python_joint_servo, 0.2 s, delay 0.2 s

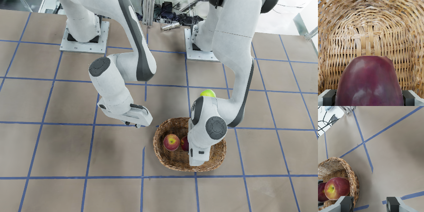R joints 37 30 -7 -114 46 167 57, 599 -53 170, 33 33 -89, -32 -84 -43, 38. L joints -22 45 9 -95 -11 139 -50, 654 209 73, -2 -1 -100, 100 -4 -2, 69. Camera 809 -25 847, -40 11 -91, 0 99 12
right.servo_j([0.648, 0.525, -0.119, -1.984, 0.804, 2.914, 1.003])
right.gripper.move(0.038)
left.servo_j([-0.389, 0.787, 0.161, -1.666, -0.188, 2.421, -0.870])
left.gripper.move(0.069)

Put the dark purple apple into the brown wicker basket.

right.gripper.move(0.040)
left.servo_j([-0.399, 0.789, 0.168, -1.672, -0.180, 2.445, -0.900])
left.gripper.move(0.064)
